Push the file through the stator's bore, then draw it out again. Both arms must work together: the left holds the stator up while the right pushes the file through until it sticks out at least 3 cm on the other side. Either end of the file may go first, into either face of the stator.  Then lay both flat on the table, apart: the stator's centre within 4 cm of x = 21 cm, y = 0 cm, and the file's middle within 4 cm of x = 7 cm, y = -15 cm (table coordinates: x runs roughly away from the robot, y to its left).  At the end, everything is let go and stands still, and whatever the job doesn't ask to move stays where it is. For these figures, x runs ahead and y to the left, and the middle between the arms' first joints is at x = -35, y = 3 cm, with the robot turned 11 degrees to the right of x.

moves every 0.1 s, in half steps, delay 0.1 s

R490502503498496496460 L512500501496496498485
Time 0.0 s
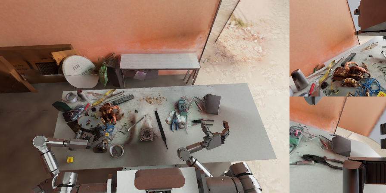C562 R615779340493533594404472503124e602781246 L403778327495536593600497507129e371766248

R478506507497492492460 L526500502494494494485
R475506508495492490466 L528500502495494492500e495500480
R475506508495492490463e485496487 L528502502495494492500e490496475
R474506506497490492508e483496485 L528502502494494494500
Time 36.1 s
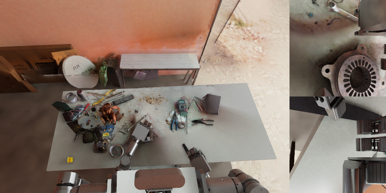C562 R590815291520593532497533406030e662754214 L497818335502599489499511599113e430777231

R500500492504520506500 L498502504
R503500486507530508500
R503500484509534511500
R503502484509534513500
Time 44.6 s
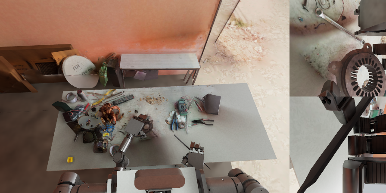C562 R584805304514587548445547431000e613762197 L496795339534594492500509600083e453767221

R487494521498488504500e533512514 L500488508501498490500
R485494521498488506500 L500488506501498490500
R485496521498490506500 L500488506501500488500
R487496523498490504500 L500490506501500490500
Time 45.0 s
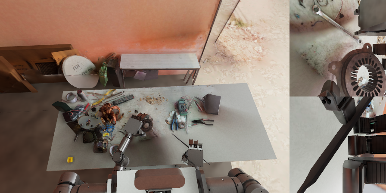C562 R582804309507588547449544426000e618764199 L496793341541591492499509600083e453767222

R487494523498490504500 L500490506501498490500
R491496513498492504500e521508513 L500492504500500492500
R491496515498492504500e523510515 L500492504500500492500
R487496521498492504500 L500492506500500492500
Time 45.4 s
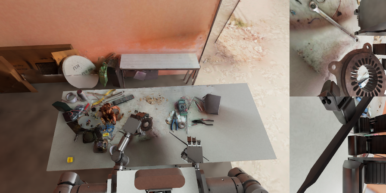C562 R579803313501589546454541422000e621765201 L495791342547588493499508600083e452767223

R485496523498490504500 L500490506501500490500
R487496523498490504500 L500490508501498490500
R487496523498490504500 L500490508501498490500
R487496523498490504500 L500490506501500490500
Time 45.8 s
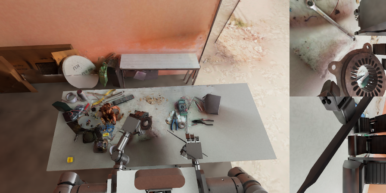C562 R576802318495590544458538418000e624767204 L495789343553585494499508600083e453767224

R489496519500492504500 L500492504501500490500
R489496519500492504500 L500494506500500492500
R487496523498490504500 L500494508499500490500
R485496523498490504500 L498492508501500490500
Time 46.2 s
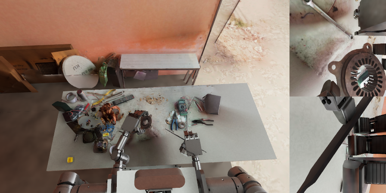C562 R573801322489590543463536415000e626769208 L495788345559581494499508600083e453767225

R487496523498492504500 L498492506501500490500
R487496523498492504500 L500492506501498490500
R487498523498490504500e514512527 L500494508500498492500
R487498523498490504500e514512529 L500492506501500490500
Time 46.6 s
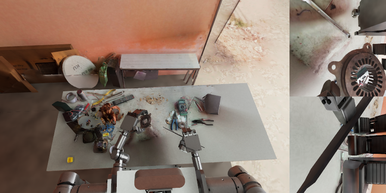C562 R570800328484590540468534412000e627771212 L494786346564577495499507600083e454767226

R491496515500494504500 L500494504500500494500
R491498515500494502500 L500496504500500494500
R487498521498492502500 L500496506500500492500
R485496523498492504500 L500494508501500490500
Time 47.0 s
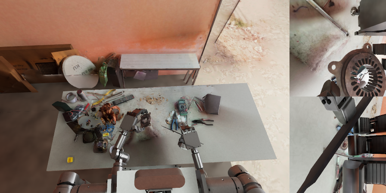C562 R568800332479590539472532410000e629773217 L494786347568573495499507600083e454767228

R487498523498492504500 L500494508501500490500
R486498525498492504500 L500494508500498492500
R486498525498492504500 L500494508500498492500
R487498523498490504500 L500494506501500490500e492506507
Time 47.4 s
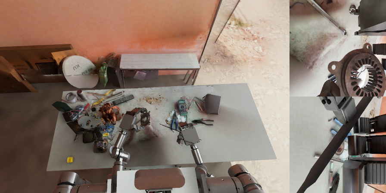C562 R564799337474590536477530407000e629775222 L494785349572569496499507600083e455767229

R487496519500492504500 L498494506500500492500e490508505
R487498521500494504500 L498494506500500492500
R487498523498492504500 L500496508501500490500
R487498523498492502500 L500496508501500490500
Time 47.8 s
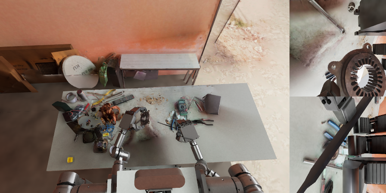C562 R561799342470589533482528406000e630777228 L494784350576565497499507600083e454768231

R487498523498492502500 L500496508500500492500
R487498523498492504500 L500496508500500492500
R486498525498492504500 L498494508501500490500
R486498525500492504500 L498494508501498490500
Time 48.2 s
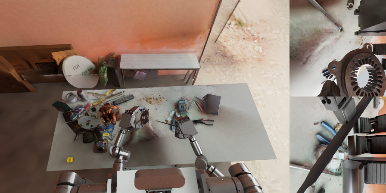C562 R558798347466589529487526404000e631778234 L493784352580560497499507600083e455768233

R487498521500492504500 L500496508500498492500
R489498523498492502500 L500496506500500492500
R487498523498492502500 L498496508500500492500e491506509
R487498523500494504500 L498498508500500492500
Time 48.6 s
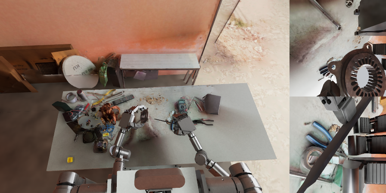C562 R555798352462589526493525403000e632779242 L493783354584555498498506600083e455768235

R486498525500494504500 L500498508501500490500
R486498525498492502500 L500496508501500490500
R487498523498492502500 L497496510500500492500
R487498523500492504500 L497496510500500492500
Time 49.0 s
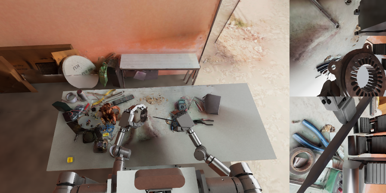C562 R552798357458588523497524403000e634778251 L493783355587550498499506600083e454768237

R489498523500494504500 L498496508500500492500
R491498521500494502500 L500498506500500492500
R489500517 L500498506500498492500
R491500517500496500500 L498498506500498494500
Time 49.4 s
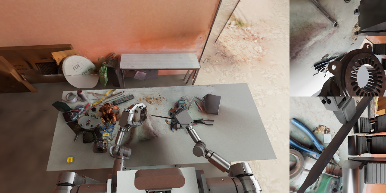C562 R550798361455587519502523403000e636777259 L492783357589545499498506600083e454768240

R491498515498494502500 L498498506500500494500e492504507
R493498514 L500498506500500494500e490506507
R493498512500496502500 L500498504
R493500512 L500498504502500496500
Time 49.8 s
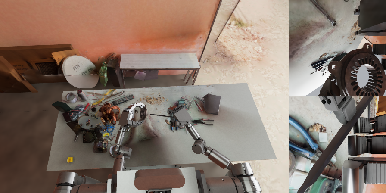C562 R548798364453587517505522402000e636776264 L492783358591542499498506600083e454768241

R495500512 L500498504500500494500
R495498510500498502500 L498498504
R496498508e509492521
R498498508500498500500 L500498502502500496500
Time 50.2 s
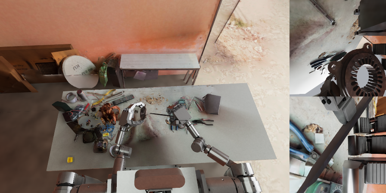C562 R546798367452586516506522403000e636775268 L492783359592540500498506600083e453768242

R498500506 L500498502
R498500506500498500500 L500498502
R496500506 L500498502500500498500
R498500506
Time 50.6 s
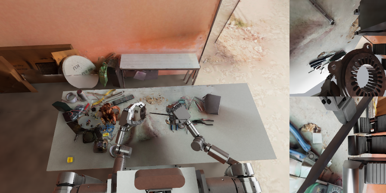C562 R546798368452586515507521403000e637774272 L491783359592538500498505600083e453768243

R498500504500498502500 L500498502500500496500
R498498504e509492517
R498498504 L500498502
R498500504498498500500 L500498502
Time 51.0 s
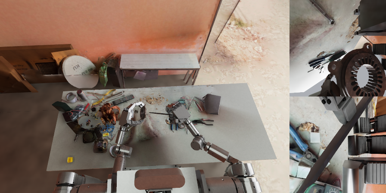C562 R545798369451586515508522403000e638773274 L491783360593537500498505600083e453768244

R498500504 L500498502
R498500504 L500498502500500498500
R498500504
R498500504500498502500e505492516 L500498502500500496500
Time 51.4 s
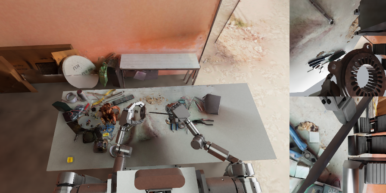C562 R545798370451586514509521403000e638772276 L491783360593536500498505600083e453768244

R498500504e507490518
R500500506
hold
hold
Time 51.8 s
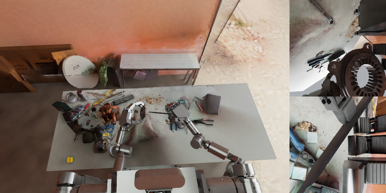C562 R544798370450586513510521403000e638771278 L491783360594535500498505600083e453768245

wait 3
R490496495
R479490491
R475490488
R475492488
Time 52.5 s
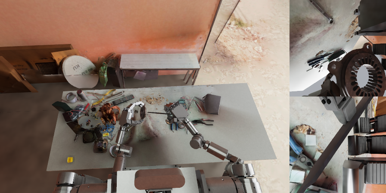C562 R542797369451586514510521403000e637772277 L491783360594535500498505600083e453768245

R480492493
R480492497
R478492497
R476492497
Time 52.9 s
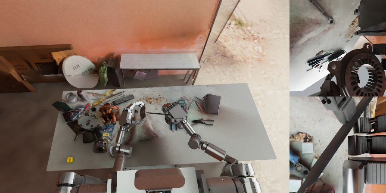C562 R537795368451586514510521403000e633774275 L491783360594535500498505600083e453768245

R476492499
R476492499
R476492497
R486496497
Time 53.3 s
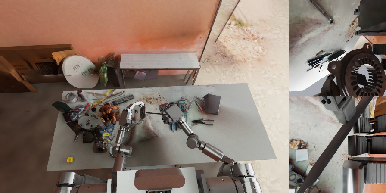C562 R532793368451586514510521403000e629775275 L491783360594535500498505600083e453768245

R488496499
R484496499
R484496499
R486494499
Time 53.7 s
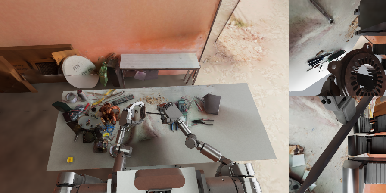C562 R529792367451586513510521403000e625776274 L491783360594535500498505600083e453768245

R488494499
R488496497
R490498497
R490496499
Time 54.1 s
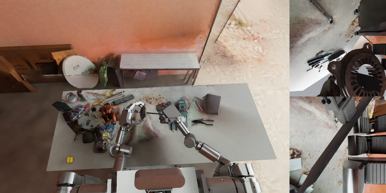C562 R526791367451586513510521403000e623776274 L491783360594535500498505600083e453768245

R490496499
R492498500
R492498500
R494498500
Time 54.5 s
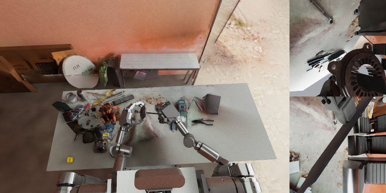C562 R525791367451586514510521403000e621777274 L491783360594535500498505600083e453768245

R494498498
R494500498
R496500500
R496500500
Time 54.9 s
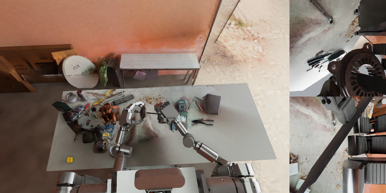C562 R523790367451586513510521403000e620777273 L491783360594535500498505600083e453768245

R494498500
R494498500
R496498500
R496498500
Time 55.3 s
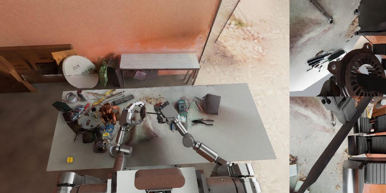C562 R522790367451586514510521403000e619777273 L491783360594535500498505600083e453768245

R496500500
R496500498
R496498498
R494498500
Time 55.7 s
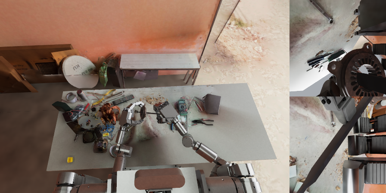C562 R522790367451586514510521403000e618777273 L491783360594535500498505600083e453768245

R496500500
hold
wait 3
R510504501
R522506501
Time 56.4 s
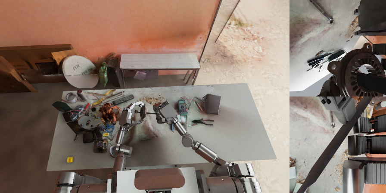C562 R521790367450586513510521403000e618777273 L491783360594535500498505600083e453768245

R528508504
R528508504
R522508501
R522508501
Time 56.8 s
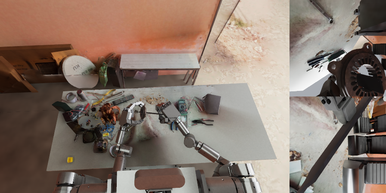C562 R527792367450586513510520403000e623776274 L491783360594535500498505600083e453768245

R526508504
R526508504
R526508504
R522508501
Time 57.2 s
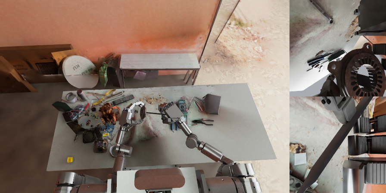C562 R532793368450585513510520403000e628775274 L491783360594535500498505600083e453768245

R524508501
R526508504
R526508504
R526508502
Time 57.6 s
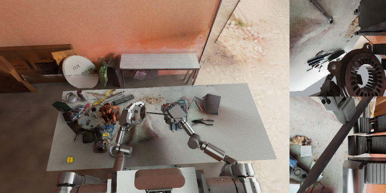C562 R537795368450585513510520403000e632774275 L491783360594535500498505600083e453768245

R522508501
R508510497498506498500 L491504509500502508500
R499512490498514496500 L485510517501504514500
R493512484496516498500 L483512521501504516500
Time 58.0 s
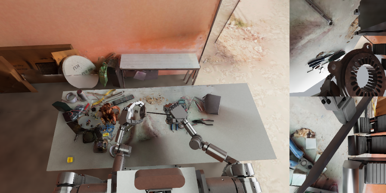C562 R541797368453587515507521402000e633774273 L490784362592538499499505600083e452769246

R491512483494516498500 L485510521501504518500
R493506488496510500500 L489506513501502512500
R493506488496510500500 L489506513501504512500
R495512488496516496500 L487510517501504516500
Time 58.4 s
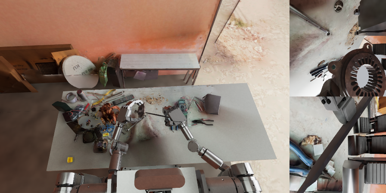C562 R539799365457588518497519402000e624779262 L487786365588548497501504600083e447771249

R493514484494518498500 L483512519501504518500
R491514483494516498500 L485512517501504518500
R491514485494516498500 L485514519503504518500
R493514486496518496500 L487514519503506518500
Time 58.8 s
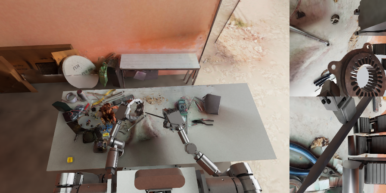C562 R538803362463591520485516402000e613781252 L484788369581559495504504600083e442772253

R493514486496520496500 L485514519501506520500
R495512490496516498500e452496471 L487512515501504518500
R495514490496516498500 L487514513503504518500
R495516488496520494500 L487516515503504520500
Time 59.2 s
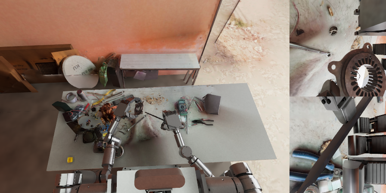C562 R537806359469592522473514405000e603781246 L481791373571570492507504600083e436773257

R493516486496520494500 L487516517501504522500
R495512490496514496500 L491512511501504514500
R497512492496516496500 L489514511501504516500
R495518490496520496500 L489518513501504520500
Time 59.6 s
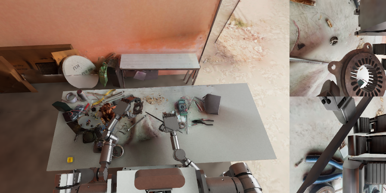C562 R537809357476594523460512409000e594779242 L479795375561579491510504599083e431773261

R495518488496522494500 L487520515503506522500
R497510492498514496500 L491512509501504514500
R496510494498514496500 L493514510501502516500
R497518492496520494500 L491522511503504522500
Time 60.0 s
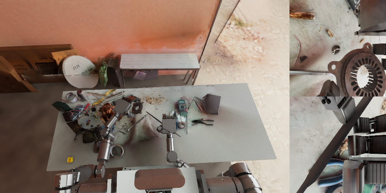C562 R536813354483596524449512415000e586776243 L477798378549586489513505599083e427772265

R495518490494522494500e466486528 L489522513503506522500
R496510494496512496500e488496525 L494512508501504514500
R498510496498512496500 L494512506501504514500
R497518492496520494500 L494522508501504520500
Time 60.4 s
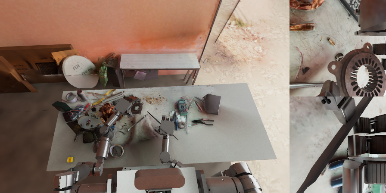C562 R535817352490597522439511422000e579774247 L476802380537592489516506599083e425771268

R495518492496524494500 L491526509502504524500
R496508498498514496500e481486543 L496514506501504514500
R498506502e508504533 L498514504501504512500
R502516502 L496524506503504520500
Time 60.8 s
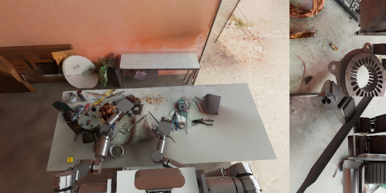C562 R534819351495598521430512429000e573770255 L475807381524597489519507598083e423770271

R502518500 L494526508502504524500
R500508500 L496514504501504514500
R498498498500500500516 L498514502501504514500
R498492498500500500516e513508511 L498524504503504520500
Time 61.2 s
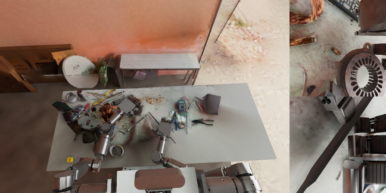C562 R534823351496598521430512429003e573770257 L474811381510599489521509597083e422769273

R496492498500500500509e513508513 L498528504501506522500
L498516502501504514500
R491498491 L498504502
R483496485
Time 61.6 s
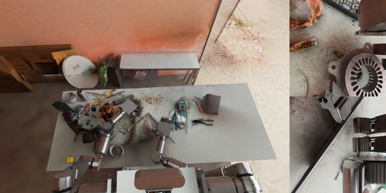C562 R533821351495598522430512429014e574770259 L474815382498599490523510597083e422767275

R489496489
R489494489500500500505
R483494485500500500505
R487494489
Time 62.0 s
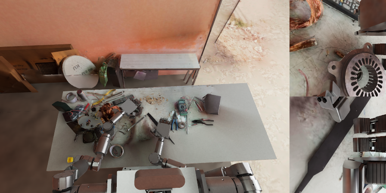C562 R530820348495598522430512429018e572769258 L474815382497599490523510597083e422767275

R494486494500500500516
R494478496500500500516e508506497
R494476496500500500506e508506497
R498478496
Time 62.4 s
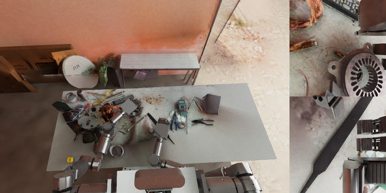C562 R528815346495597522430512429033e572769257 L474815382497599490523510597083e422767275

R498486498
R500488502500496500511
R504486502500494500511
R506486502500494500505
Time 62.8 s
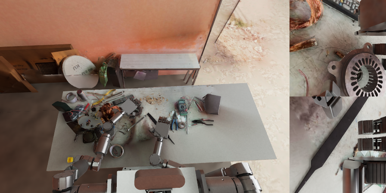C562 R528812347495597522431513429041e574770255 L474815382497599490523510597083e422767275

R504488502500494500500
R504490502500494500500
R504488502500494500500e509506479
R502490502e503504478
